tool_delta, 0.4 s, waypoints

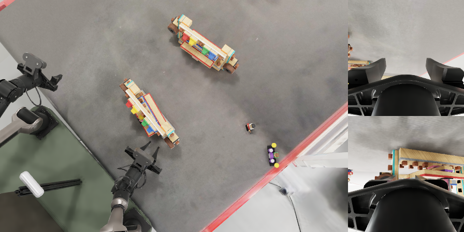R -84 1403 72, 44 53 72, -85 -1 53, 34. L -474 1284 354, 32 79 52, -85 0 53, 84. Camera 1498, 0 99 14, 100 0 0

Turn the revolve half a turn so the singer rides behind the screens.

R495497515501498500501 L500500500500500500499
